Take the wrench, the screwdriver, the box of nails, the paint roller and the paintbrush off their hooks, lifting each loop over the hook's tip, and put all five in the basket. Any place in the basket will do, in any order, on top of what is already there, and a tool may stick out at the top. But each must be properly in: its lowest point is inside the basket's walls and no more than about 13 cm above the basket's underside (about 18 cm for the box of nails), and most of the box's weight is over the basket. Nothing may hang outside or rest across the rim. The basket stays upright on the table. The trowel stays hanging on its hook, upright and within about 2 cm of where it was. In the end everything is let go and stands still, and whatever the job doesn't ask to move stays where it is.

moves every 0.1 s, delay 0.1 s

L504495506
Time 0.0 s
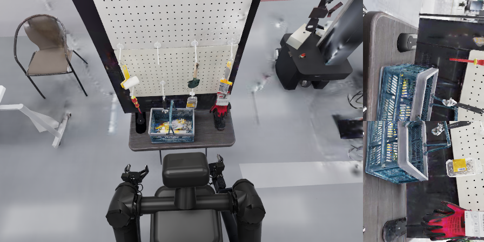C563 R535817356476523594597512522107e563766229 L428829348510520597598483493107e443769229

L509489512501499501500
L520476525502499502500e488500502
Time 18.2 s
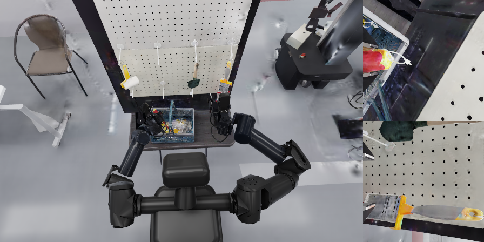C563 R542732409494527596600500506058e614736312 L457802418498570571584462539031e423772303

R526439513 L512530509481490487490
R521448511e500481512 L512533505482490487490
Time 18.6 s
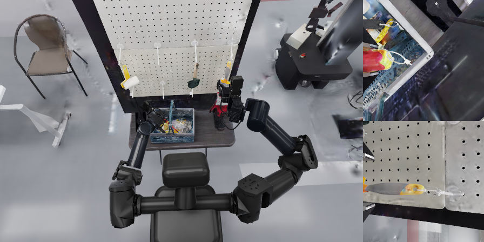C563 R551710413495526596600499506058e615727316 L461817420504587550568461562031e433769312

R508481504 L508535496486492490490e504487518
R503492502 L503533494488494494490
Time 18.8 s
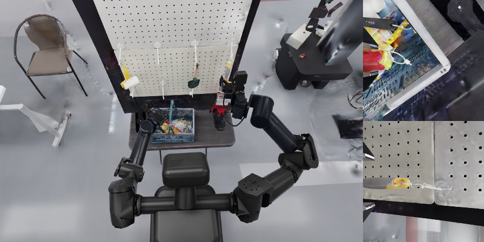C563 R553705414495526596600499505058e615725317 L464825419509591540560463571031e435767316

R501497501 L505529494489494494490
L506522496492496494490
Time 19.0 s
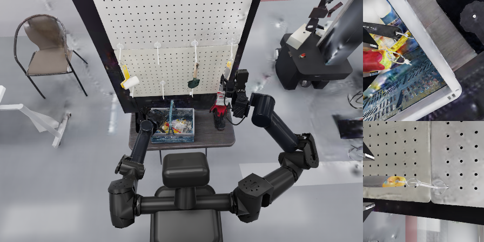C563 R554704415495526597600499505058e615724318 L464832417511594533555467576031e437765318

L504517497493497495490e501488513
L503509499496498497490e498490511
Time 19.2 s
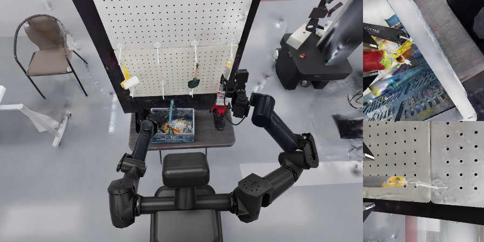C563 R554704415495526597600499505058e615724318 L466837416515595528551468580031e438763321

L498505501498499500490
L498502501
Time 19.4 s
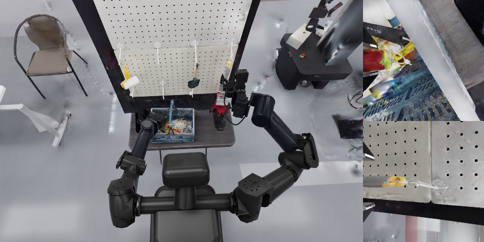C563 R554704415495526597600499505058e615724318 L466839415516595526549470581031e438761323

hold
L502498501
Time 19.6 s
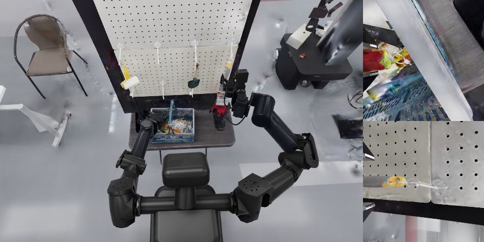C563 R554704415495526597600499505058e615724318 L465840415516595525549470582031e438760323

L502498501
L501499501
hold
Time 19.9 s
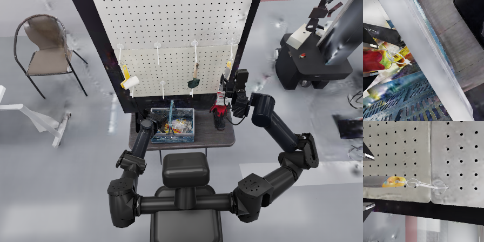C563 R554704415495526597600499505058e615724318 L466839416516595525549470582031e438760323

hold
hold
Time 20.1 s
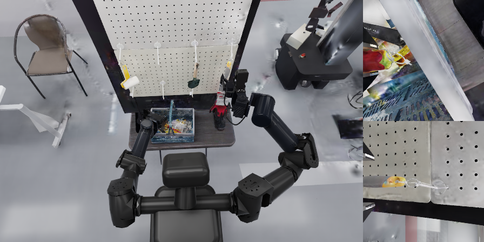C563 R554704415495526597600499505058e615724318 L466839416517595525549470582031e438760324

R501504511 L500500500500500500520
R502507522 L500500500500500500520
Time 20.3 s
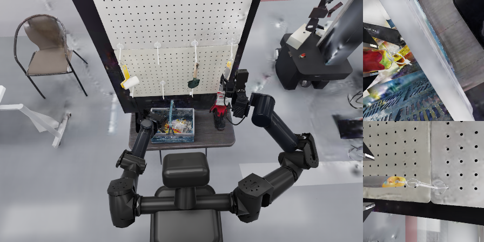C563 R554704416495525597600500505058e615724318 L466839416517595525549470582031e438760324

R502510529 L500500500500500500517
R500509532 L500500500500500500505
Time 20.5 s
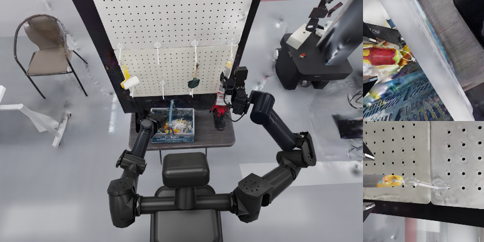C563 R554706421495525597600500505058e613725320 L466839416517595525549470582046e438760324

R500508524499501500481
R500505516499501500481
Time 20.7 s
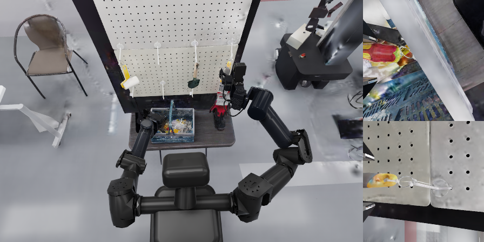C563 R554707427495526597600500505055e610725323 L466839416517595525549470582049e438760324

R500502508500500500460 L498491499501501501500e487502496
R500501502500500500460 L496483499503501502500e481505492
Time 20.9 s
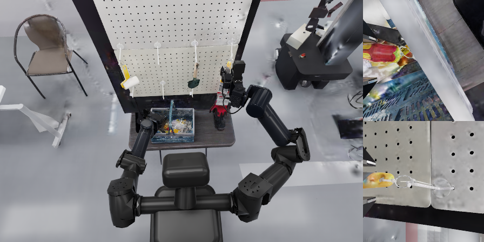C563 R554708430495526596600500505037e609726324 L466838416517595525549469582049e437760323

R501500500500500500469 L486467498506503507500
R501500500500500500479 L485453496507503509500
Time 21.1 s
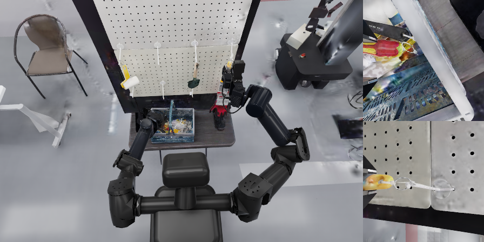C563 R553708430495526596600500505022e609726324 L465833416515595528551469580049e433761321

R501495500500500500479 L484443497511504510500
R501491499500501500479 L482441497512504510500
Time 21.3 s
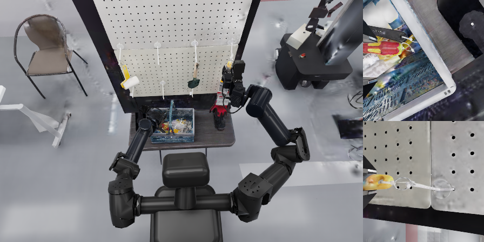C563 R553708430495526596600500505022e609725324 L462822415509594533555468577049e428764318

R502488493 L481443496513504511500
R502488488 L481444496513504512500
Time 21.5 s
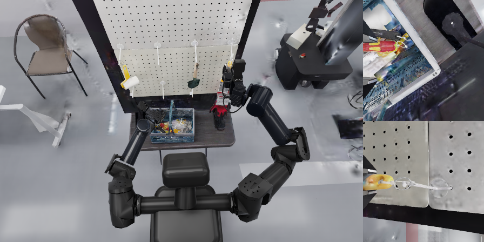C563 R554707429496527596600500505022e609725324 L459809415503591541560466572049e423764315

R503489483 L485455496510504510500e475493495
R502491479 L488463497509504508500e478492498
